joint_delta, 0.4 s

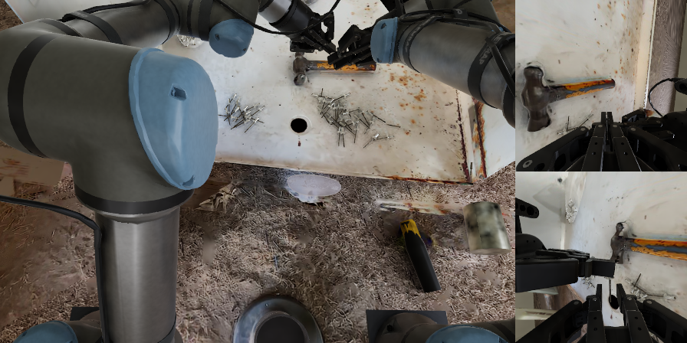R joints -84 -121 -97 -49 138 -1, 627 -181 115, -1 74 -68, 11 -67 -73, 25. L joints -102 -131 -80 -48 44 -16, 663 -172 118, 0 -74 -67, 0 -67 74, 4. Camera 76 -5 750, 38 1 -92, 1 -100 -1

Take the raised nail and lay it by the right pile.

R500501499502500501475 L500500500500500500496
